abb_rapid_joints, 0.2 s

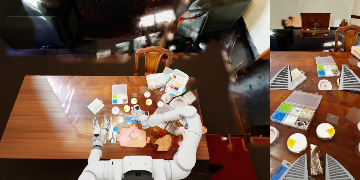R joints 32 -33 -129 -118 114 6 -55, 469 5 53, 51 21 -84, 38 -93 0, 42. L joints 127 -3 -9 -164 -6 18 -6, 345 256 278, 94 -1 -35, -1 -100 1, 119. Camera 50 21 1415, 42 -1 -91, 0 -100 1
T_ROB_R: MoveAbsJ [32.2,-32.6,-128.6,-118.0,114.1,6.4,-54.8], vmax, fine, tool0;
T_ROB_R: g_MoveTo 42.1;
T_ROB_L: MoveAbsJ [126.7,-3.2,-8.8,-163.8,-6.2,17.7,-6.5], vmax, fine, tool0;
T_ROB_L: g_MoveTo 118.7;

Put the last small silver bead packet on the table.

T_ROB_R: MoveAbsJ [33.7,-32.6,-128.9,-118.9,114.9,6.8,-55.2], vmax, fine, tool0;
T_ROB_R: g_MoveTo 42.9;
